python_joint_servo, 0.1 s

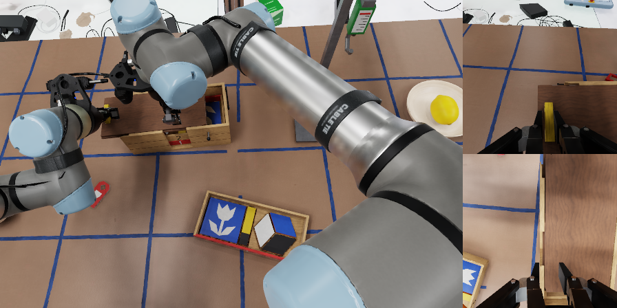R joints 123 -48 60 -102 -90 297, 579 150 161, 0 1 -100, 100 8 0, 29. L joints -77 -108 -128 6 85 6, 619 354 131, 63 5 -77, 8 -100 0, 17. Camera 177 -12 798, 42 4 -91, -2 -100 -5
right.servo_j([2.142, -0.838, 1.042, -1.784, -1.579, 5.192])
right.gripper.move(0.029)
left.servo_j([-1.346, -1.883, -2.233, 0.102, 1.477, 0.100])
left.gripper.move(0.017)

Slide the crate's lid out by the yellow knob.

right.servo_j([2.156, -0.798, 1.010, -1.789, -1.579, 5.207])
right.gripper.move(0.028)
left.servo_j([-1.288, -1.872, -2.242, 0.099, 1.441, 0.144])
